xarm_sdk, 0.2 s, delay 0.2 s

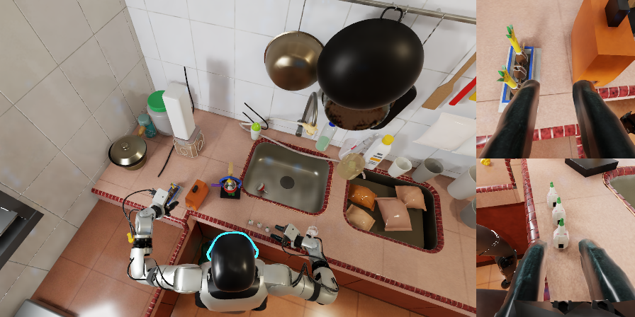R 212 -184 39, 49 77 -41, 84 -54 1, 27. L 331 269 100, 67 -35 -65, -45 -89 2, 28. Camera -105 -2 1131, 54 -2 -84, -1 -100 2
right.set_servo_cartesian([212.2, -184.1, 38.9, 178.9, -65.7, 58.6])
right.set_gripper_position(319)
left.set_servo_cartesian([330.6, 269.2, 99.5, 178.5, -49.3, -25.9])
left.set_gripper_position(332)

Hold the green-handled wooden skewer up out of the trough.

right.set_servo_cartesian([212.2, -184.2, 38.8, 178.9, -65.7, 58.6])
right.set_gripper_position(323)
left.set_servo_cartesian([313.9, 310.1, 71.3, 178.9, -42.0, -26.0])
left.set_gripper_position(336)
